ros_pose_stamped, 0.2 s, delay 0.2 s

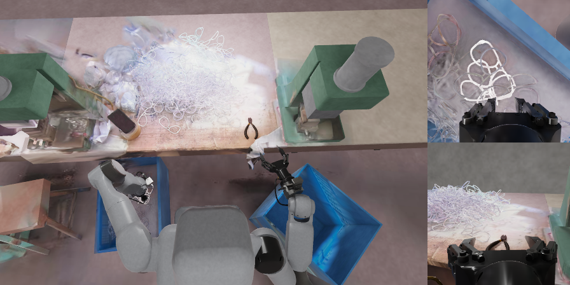R 415 -310 144, 92 29 -25, 29 -96 -2, 88. L 272 433 -381, -11 18 -98, -74 -68 -4, 32. Camera 79 -38 1154, 35 -1 -94, -3 -100 0
right_pose: {position: {x: 0.4152, y: -0.3096, z: 0.1437}, orientation: {x: -0.784, y: -0.112, z: -0.603, w: 0.096}}
right_gripper: {position: 0.0878}
left_pose: {position: {x: 0.2724, y: 0.4331, z: -0.3807}, orientation: {x: -0.911, y: 0.398, z: 0.087, w: 0.060}}
left_gripper: {position: 0.0316}

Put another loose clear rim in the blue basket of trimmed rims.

left_pose: {position: {x: 0.2787, y: 0.4203, z: -0.3530}, orientation: {x: -0.912, y: 0.398, z: 0.086, w: 0.059}}
left_gripper: {position: 0.0320}
